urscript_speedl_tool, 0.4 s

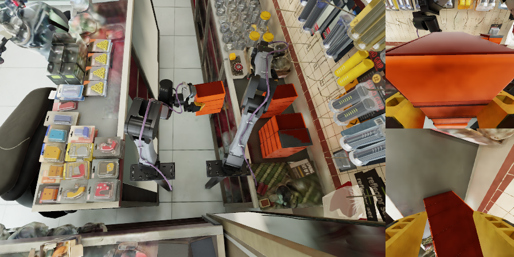R 401 908 588, 50 86 -9, 86 -48 16, 77. L 63 858 477, 98 12 16, 16 -1 -99, 63. Camera 994, 2 94 35, 100 -3 0

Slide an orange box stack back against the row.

speedl(in_tool([0.015, -0.041, 0.098, -0.04, -0.27, -0.01]), a=5) # right
rq_move(48) # right
speedl(in_tool([0.016, -0.057, -0.100, 0.31, -0.04, 0.01]), a=5) # left
rq_move(199) # left
